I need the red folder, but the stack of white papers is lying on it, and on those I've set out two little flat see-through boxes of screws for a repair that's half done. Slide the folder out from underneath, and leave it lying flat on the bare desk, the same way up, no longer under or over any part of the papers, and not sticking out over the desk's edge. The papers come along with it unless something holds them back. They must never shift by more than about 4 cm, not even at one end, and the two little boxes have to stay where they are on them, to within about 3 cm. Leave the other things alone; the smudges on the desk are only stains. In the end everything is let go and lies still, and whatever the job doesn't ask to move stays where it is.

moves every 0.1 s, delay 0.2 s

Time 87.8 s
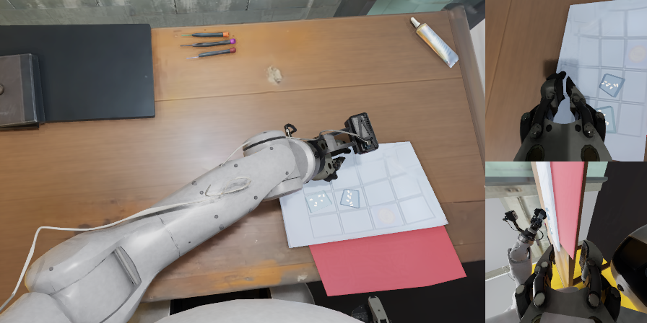C579 R576688214493541591504591459049e610587149 L567688286568570521529501404000e460621230

R499503501 L498504499e497498505
L497504499
L497504499
L497504500
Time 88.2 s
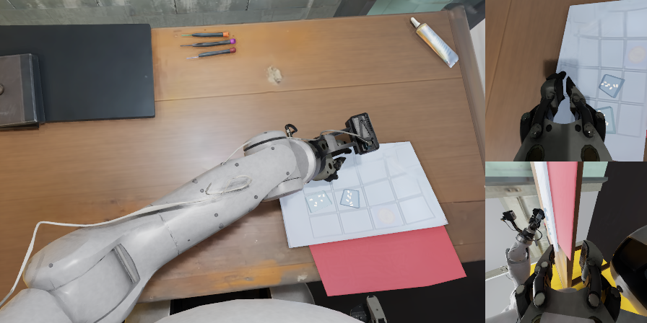C579 R576689214493541591504591459049e609589149 L567688286569570521529501404000e460621231

L497504500
L497504500
L497504500
L497504499
R500504506 L497504499
R499506512501500501500 L497504500
R499504511 L497504500
R499504508 L497504500
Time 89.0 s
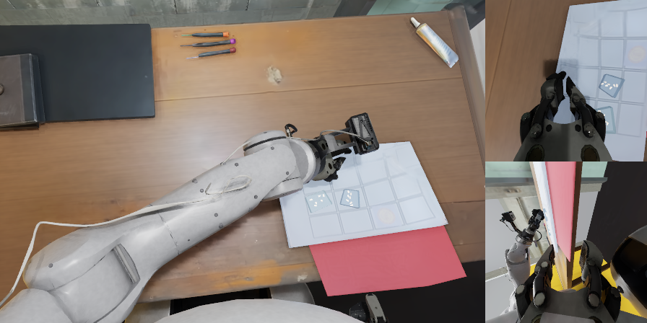C579 R576690216493541591503591459049e609590149 L567688286569570521529501404000e460621231

R499504507 L497504500
R499504508 L497504499
R499503507e495504498 L497504499
R499502505e494502497 L497504500
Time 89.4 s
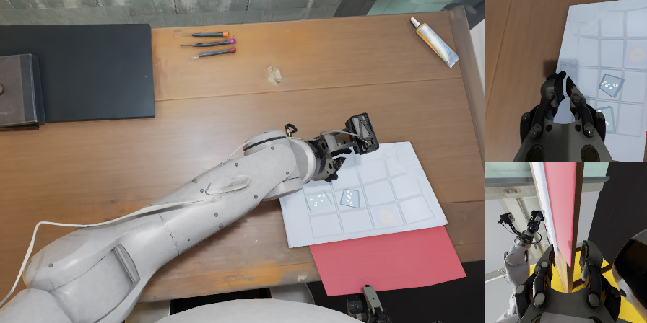C579 R575692219493540591503592460049e609593150 L567688286569570521529501404000e460621231

R501502505 L497504500
R501503505 L497504499
R501503506 L497504499
R500502503500500500460 L497504500
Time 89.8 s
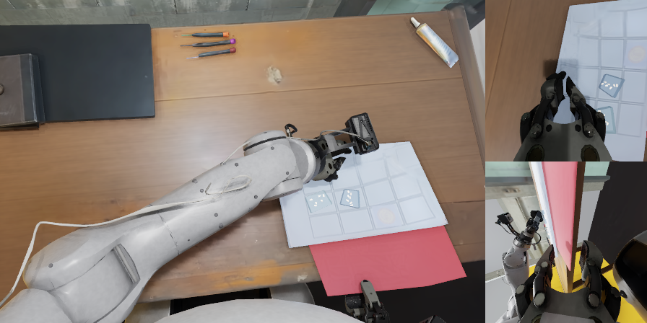C579 R575693221493540591503592460049e607594150 L567688286569570521529501404000e460621231

R500501501500500500460 L497504500
R500500500500500500463 L497504500
R500500500500500500482 L497504500
R500500499500500500489 L497504499
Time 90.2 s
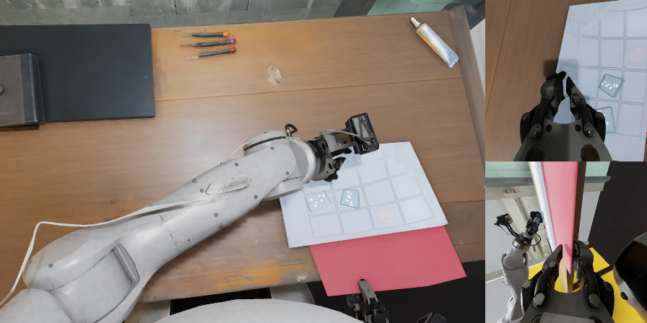C579 R575694223493540591503592460015e607595150 L567688286569570521529501404000e460621231

R500500499500500500489 L497504499
R500500500500500500489 L497504500
L497504500
L497504499
L497504499
L497504500
L497504500
L497504499
L497504499
L497504500
R500501494 L497504500
R501501489 L497505499
R501502488 L497505499
R502504487 L497505500
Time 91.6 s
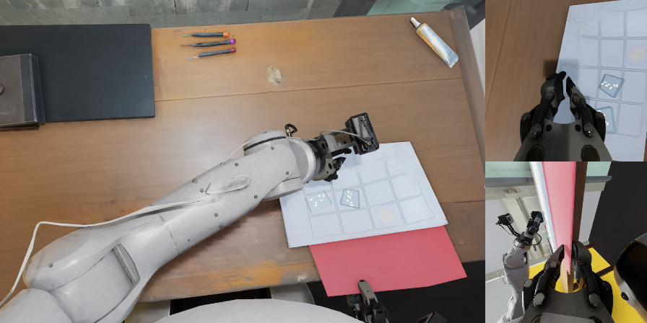C579 R575693222493539592502592461011e607595150 L567688286569570521529501404000e460621231

R502505487 L497504500
R502505486 L497504500
R502505485e493497493 L497504500
R502505485e492496493 L497504500
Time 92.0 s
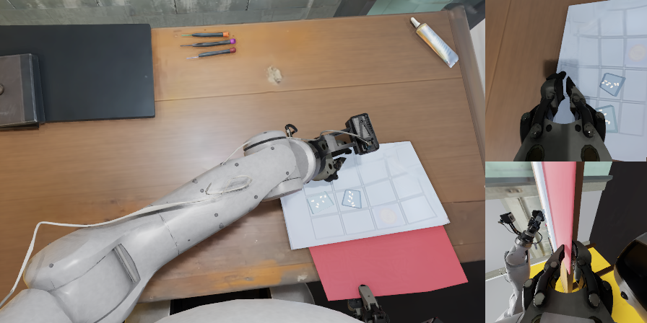C579 R575693220493538592502593462011e606595149 L567688286569569521529501404000e460621231

R503505485 L497504500
R502504488 L497504500
R502504491 L496504500
R501504493 L497504500
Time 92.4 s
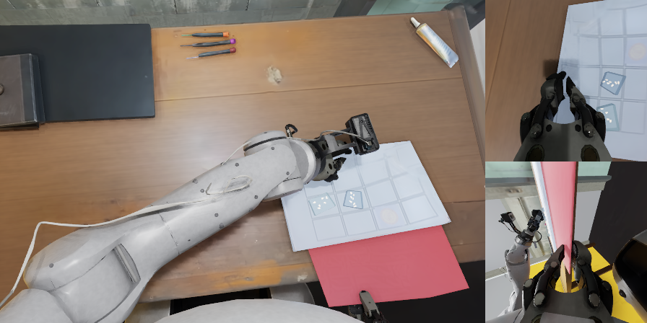C579 R575693217493538592502592462011e604594148 L567688286569569521529501404000e460621231

R501504493 L497504500
R501503493 L497504500
R501503493 L497504500
R501504494 L497504500
R501504494 L497504500
R501504494 L497504500
R502504492 L495505500
R502503490 L493506500
R502503484 L493506500
R503504481 L493506500
R503505481 L494506500
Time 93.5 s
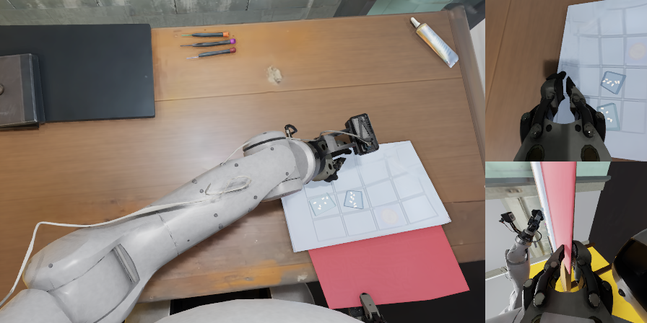C579 R576693216493538592502593462011e604594147 L567688286569569521529501404000e460621231

R502504486 L494506500
R502504487497500499490 L495506500
R502503487496500499490e495494494 L495506500
R502503486496500499490e495493493 L495506500
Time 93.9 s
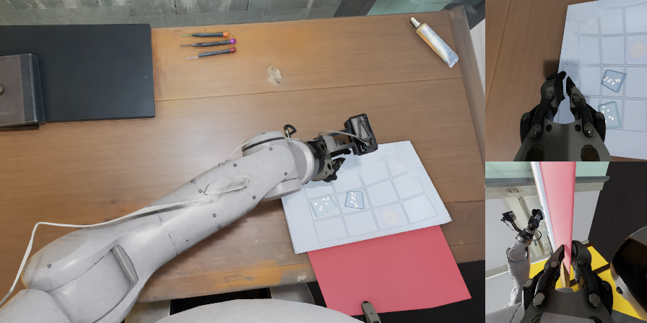C579 R576693212493538592502592462011e603593146 L567688286569569521529501404000e459621231

R502504485496500499490 L495506500
R502504485496500499490 L495506500
R502504487497500499490 L495506500
R501504490 L495506500
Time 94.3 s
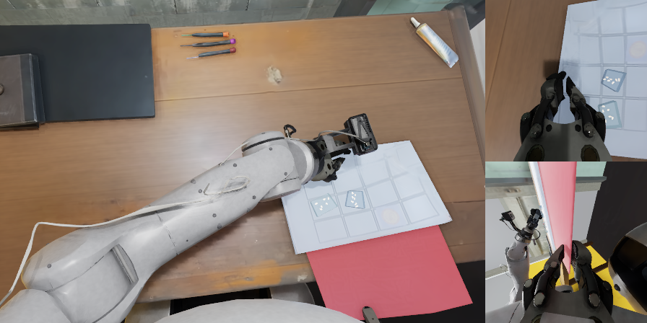C579 R576693209493540591503592460012e602591145 L567688286569569521529501404000e459621231

R501504493 L495506500
R502503494 L495506500
R502503494 L495506500
R502503494 L495506500
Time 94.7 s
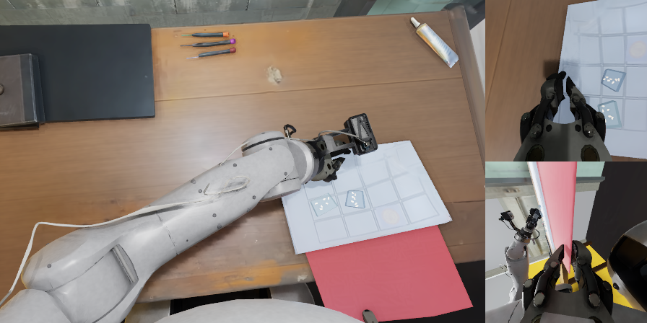C579 R576694208493541591503591459012e602591144 L567688286569569521529501404000e459621231

R502503494 L495506500
R502503494 L495506500
R502503494 L495506500
R502503489497500500490 L494507500
R503503483496500500490 L494507500
R503503474494500499490 L494507500
R503503468492500499490 L494507500
R503503465491500499490 L494507500
R503503465491500499490 L494507500
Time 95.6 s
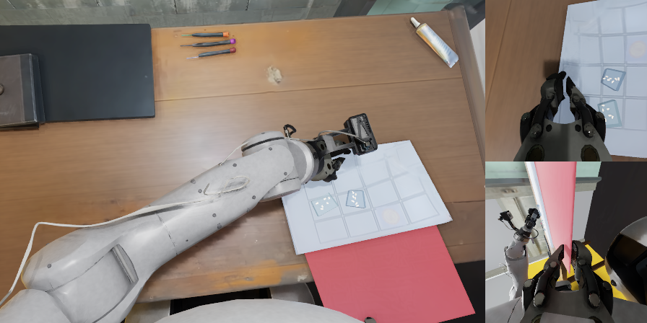C579 R577693203493544590503590456013e602588144 L567688286569569521529501404000e459621231

R503502468492500499490 L494507500
R502502471493500499490 L494507499
R502502476494500499490e497491495 L494507499
R501502483496499500490 L494507499
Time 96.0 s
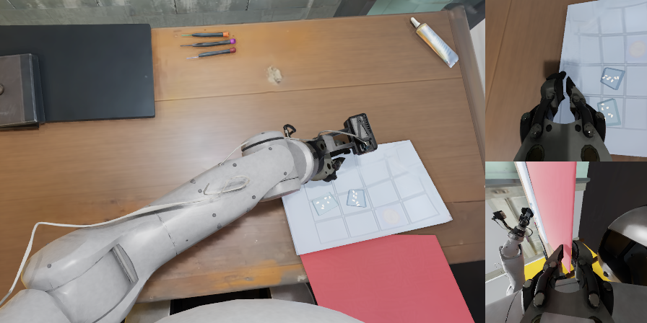C579 R578693193494552585504586449015e602584142 L567688286569569521529501404000e459621231

R502502485496500500490 L494507499
R502502486496500499490 L494507499
R502502486496500499490 L494507499
R501502487497500499490 L494507499
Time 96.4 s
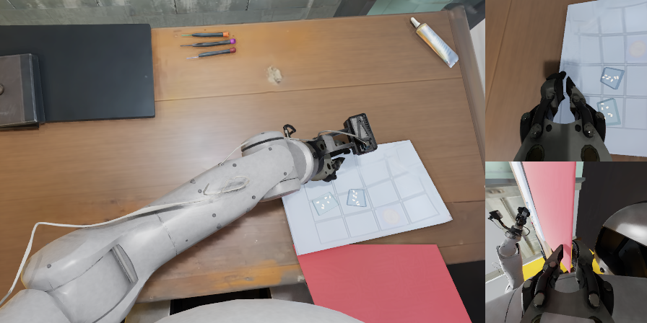C579 R578693188494555583504584445016e602582141 L567688286569569521529501404000e459621231

R501502487497500500490 L494507499
R501502486496500500490 L494507499e496498505
R502502487496500499490 L494507499e496498505
R501502489497500499490 L494507499
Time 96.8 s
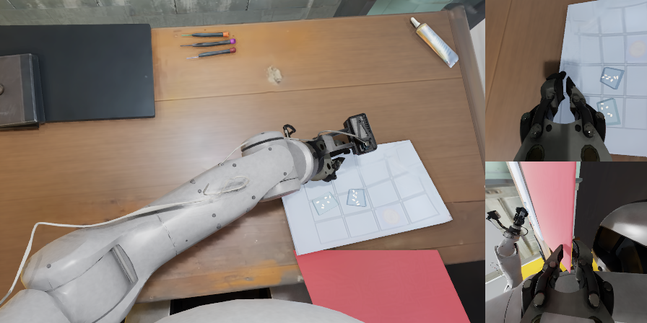C579 R579693185494557582504582443016e602581141 L567688286569569522529501404000e459621231

R500501493 L495507499
R500501494 L495507499
R500501495 L494507499
R500501496 L494507499
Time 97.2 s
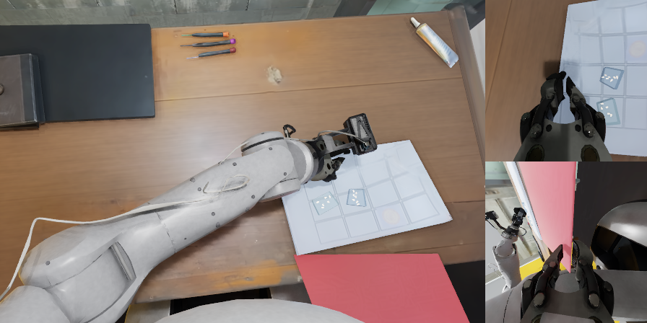C579 R579694183494558581504581442016e602580141 L567688286569569522529501404000e459621232

R500501495 L495507499
R500501496 L495507499
R500501497 L494507499
R499501498 L495507499
L495507499
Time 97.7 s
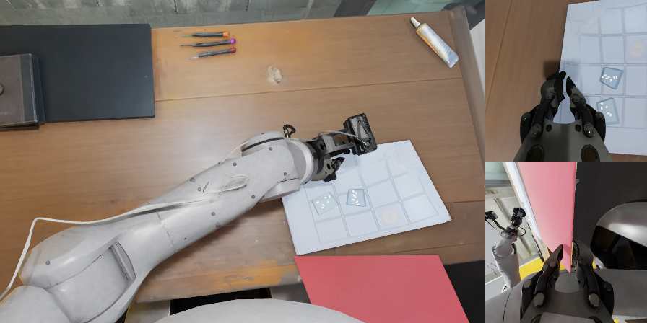C579 R579694182494559581505581441016e602579141 L567688286569569522529501404000e459621232

L495506500
L495506499
L495507499
R497494498500498497490 L493499500497497501500
R493487496501497494490 L491492500495494501500
R488477497503495490490 L483476502492490499500
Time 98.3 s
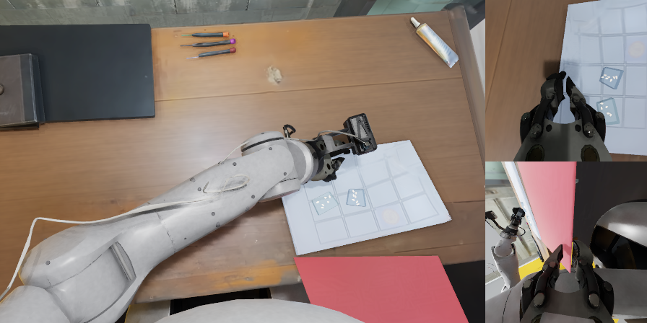C579 R579694182494559580506580441017e601579140 L566688286569569521530500404000e458621232

R485472499504493487490 L479460503490487497500
R486477502504493490490 L475461505493490497500
R489484505504494492490e500493499 L475468504496494497500
R490487508505493493490e508498503 L473474505497495498500
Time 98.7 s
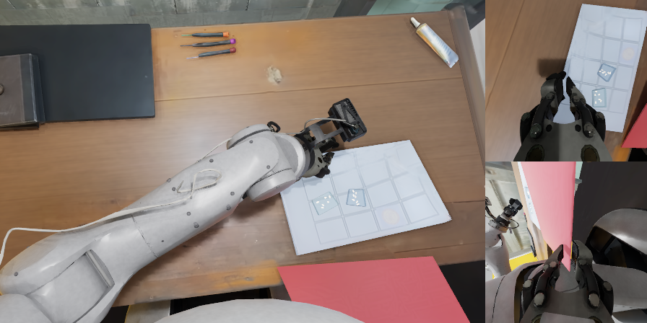C579 R573686180495558581523580444014e595572136 L557679287565573523543490410000e451623229

R491492506503494498490 L485483503498497498500
R492494509503494498490 L484485503499497498516
R489493513504491497490 L476483503498497499516
R488491515505490497490e518504508 L469480506499497499512
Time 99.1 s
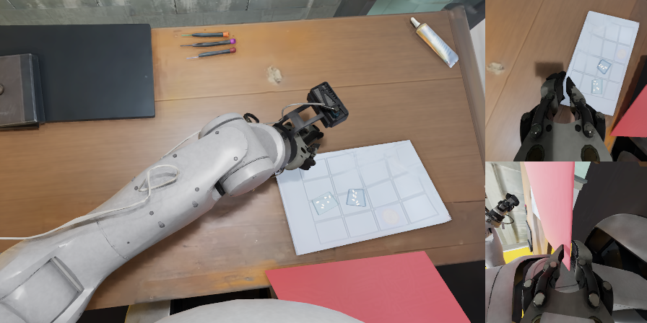C579 R569682181492556583534580450013e595570136 L548671288564573524549485414001e442624228

R494494511503494498490e522506511 L483485504
R491496514503492501490 L483487504500498499518e489501494
R488496518504490501490 L476485504499497499518e485501492
R487495522505489501490 L468482506499497499511
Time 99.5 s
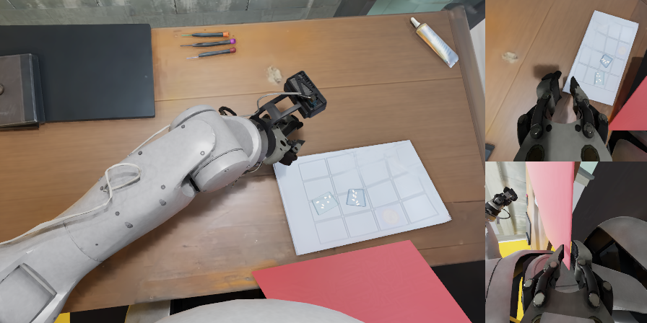C579 R565680184486553583542580456012e600571139 L538666290564573525552484416018e435623226

R493496516503493501490e521508514 L481488503
R494497519503493501490e526510518 L482488504501498499518
R490497525503490503490 L475486503501498499517
R488496530504488503490 L467485506501497500511
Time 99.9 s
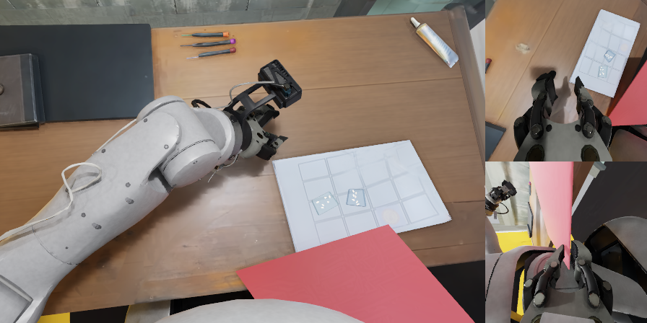C579 R561679189476551582546581463011e606572142 L528661292563573527554483418035e428623224

R494496521504493502490 L481490504
R495496523503493502490e520509519 L482490504501498499518
R492496529503491503491e525510525 L475487504501497499518
R488495535504488503491 L466486506501496500511
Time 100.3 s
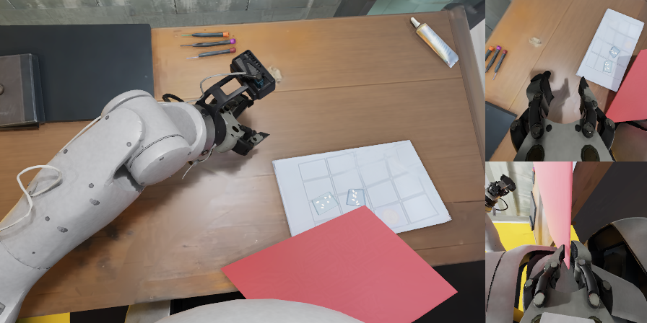C579 R558678196464549580548583471010e613575148 L517657294561573530557485420053e421622221

R492496523503493502491 L481490503
R493496523502493502491 L480491503501498500518e491498491
R490498526501491503492e518509525 L474489504502497499518
R487496532503489503492e520511530 L466488507502495499511
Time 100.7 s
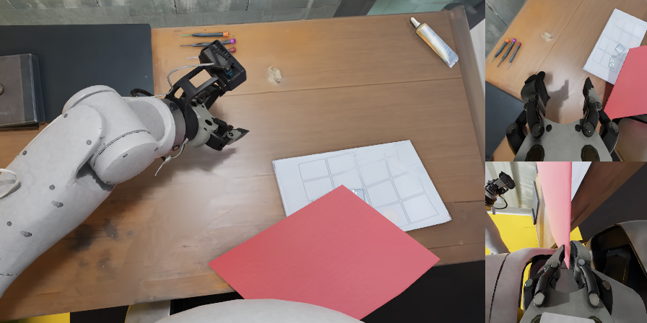C579 R554678205454547575548584477009e621578156 L507654296559573533561486422070e415620219

R491496522503492502492 L481491503
R491496521502492502492 L482491504502497500518
R488498523500490502492 L475489504502496500518
R485497529501489502492 L466488507503494500511
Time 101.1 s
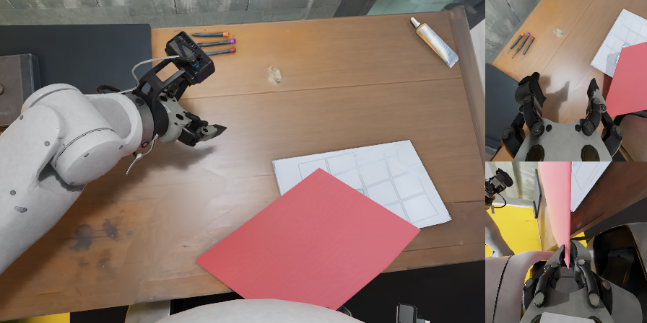C579 R550678212444545569549586483009e626581164 L496651298557573538565488425087e409618214

R491496522502493502492 L481492504502497499500
R491496521502493502492 L481493503502496499518
R487498524500491503492 L474490505503494499518
R484497529500489503492 L466490507503492500511
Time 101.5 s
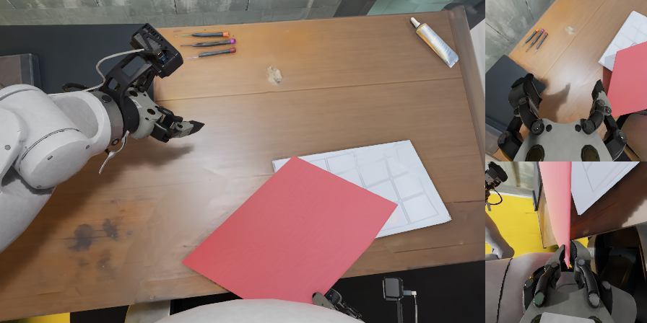C579 R546679219435545561549586487008e630583170 L485648300554572543570490429104e404615210

R491496522502493502492 L481493504502496500500
R490496521502493501492 L481493503502495500500
R485498522500491502493 L474491505503492499500e494497484
R482497527500489502492 L467491507504490500500e493496481
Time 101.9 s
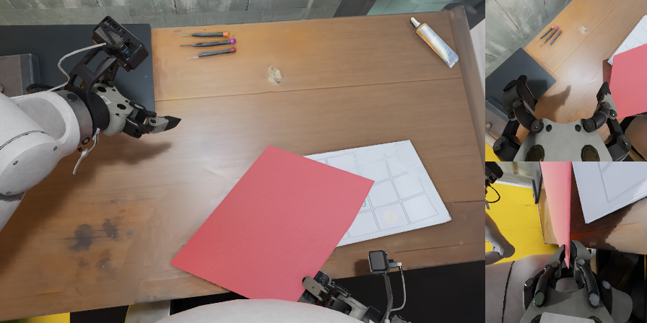C579 R541679226427545552548587491008e631587176 L474645303549571550576493435119e399612206

R489496520501494502493 L481494504503494500500
R486496522500493501493 L481494504503493500500
R479498524498490501493 L473492506504489500500
R478495528500490501493 L472493506504489500500
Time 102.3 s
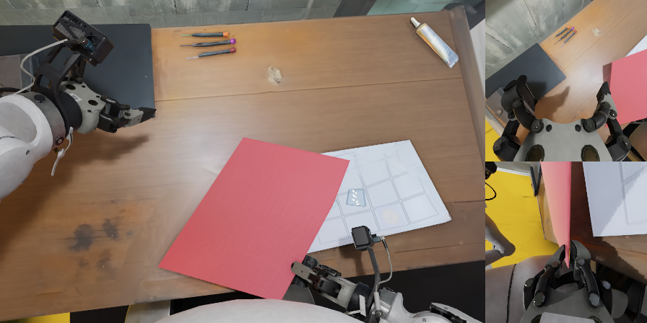C579 R536680232421546541547588493008e631591180 L463643305543569558583496444119e397611200

R476496529499490501493 L475494505504488500500
R473498530497488500493 L474494505504486500500
R477496527499491500493 L481494503503490499500
R477495526500492500492 L484495503503490499500
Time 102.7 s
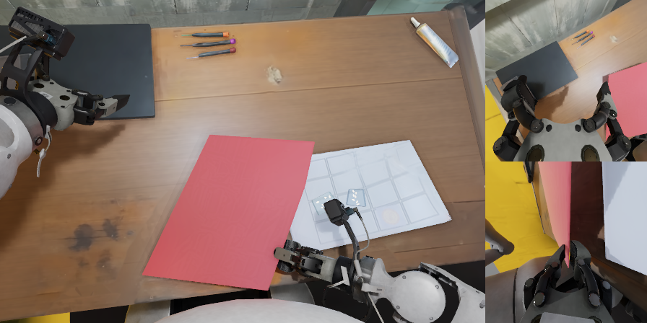C579 R527682239416548525549587494008e628600185 L450641308530566569592500460119e395610195

R477498521498491500493 L484495504504489500500
R478497521498492500492 L487496504504490499500
R486497516500496500492 L494497502502494499500
R488497513501496500492 L496497501501495499500
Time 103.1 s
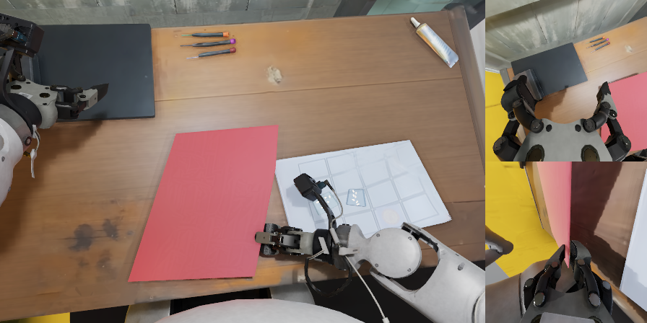C579 R519683245415551510551586496008e623610191 L441640309518563575597502476119e395610191

R488499510500495499493 L496497502502495499500
R488499511500496499492 L497497502502495499500
R490498510500497500492 L498497502502496499500
R492498509501497500492 L500497501501497499500
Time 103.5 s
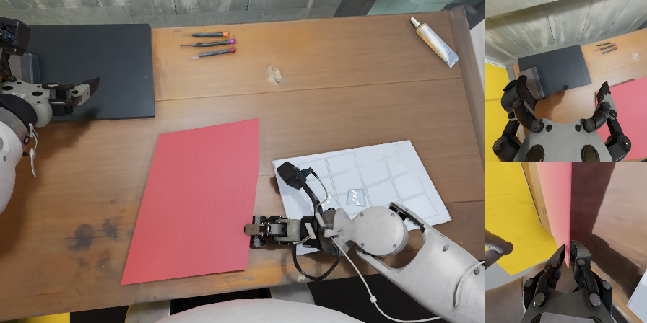C579 R514683248415552503552585496008e619616196 L438640310511562578599502484119e396611190

R493498508501497500492 L500498501501497499500
R493499507501497500492 L500498501501497499500e506506498
R494499507500497499492 L500498501502497499500e506506498
R495499506 L501498501
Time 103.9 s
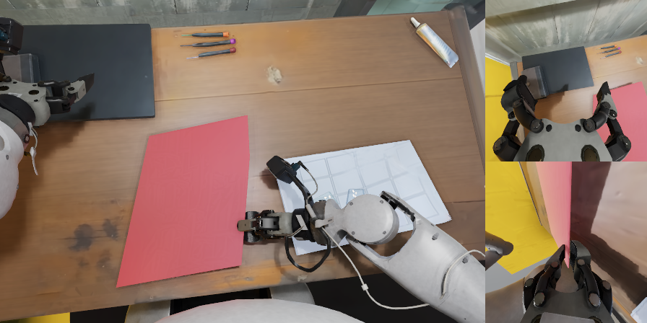C579 R511684250415553499553585496008e616619199 L436640311507561579599503490119e397611190

R497498506 L502497501
R499498504 L503497501
R500497504 L503497501
R500497504 L503498500
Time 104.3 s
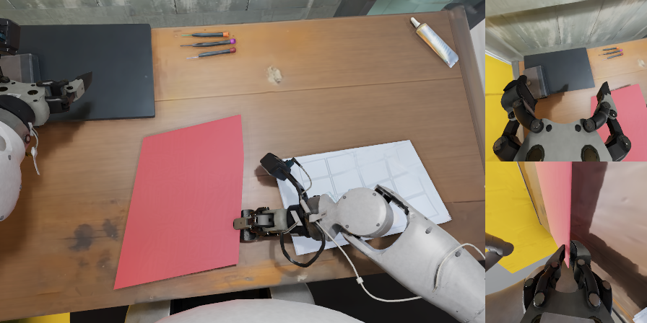C579 R509684250416554496554584496008e614620201 L435640311505560580600503492119e398613189

R500497504 L503498500
R500497504 L503498500
R500498504 L502499501
R500498504
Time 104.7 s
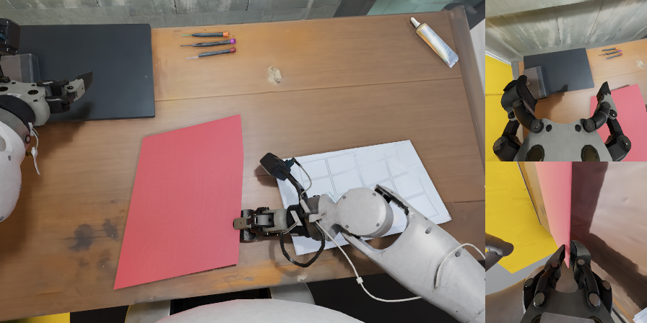C579 R509684250416554496554584497008e614620201 L435639311505560580600502492119e398613189

R501499503
R501499502
hold
hold
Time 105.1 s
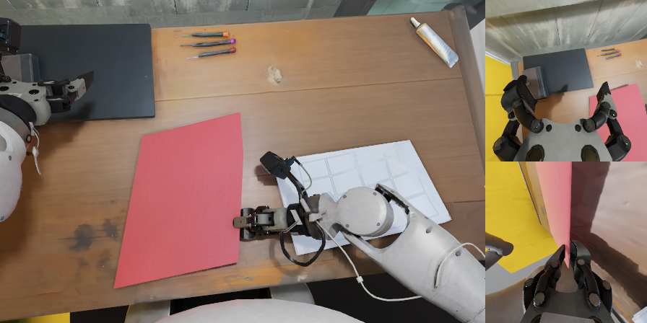C579 R509683251416554497554584498008e614620201 L436639311506560580600502492119e398613189

hold
R495504503
R491507505500499498492
R489508504
R491504501
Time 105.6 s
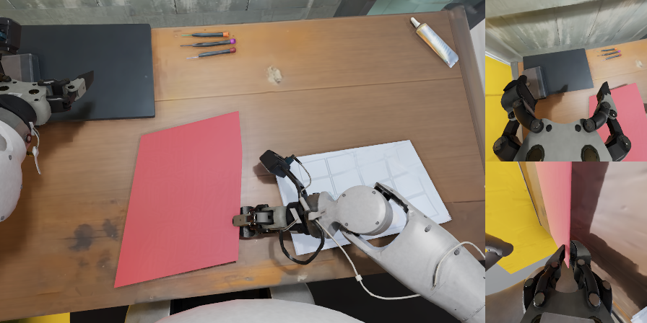C579 R509684252416554497554584498009e613621201 L436639311506560580600502492119e398613189

R494505499
R495506499500500499492
R495507499
R495507499
